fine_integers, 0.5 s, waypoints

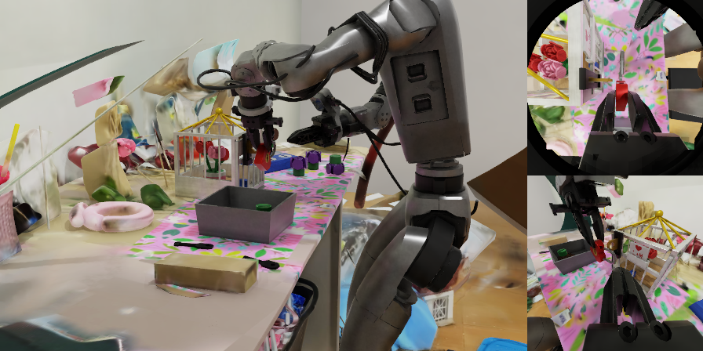R 226 -63 115, 70 70 -15, 71 -70 0, 0. L 261 34 117, -4 -45 -89, -99 10 0, 16. Camera -66 1226 368, 26 -94 -24, -96 -26 0
22565,-6328,11454,-18997,-7936,-16419,0,26071,3372,11732,18499,-20472,4458,1592

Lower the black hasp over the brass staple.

22573,-6320,11476,-18996,-7927,-16423,0,26218,3509,11717,18881,-20842,4077,0
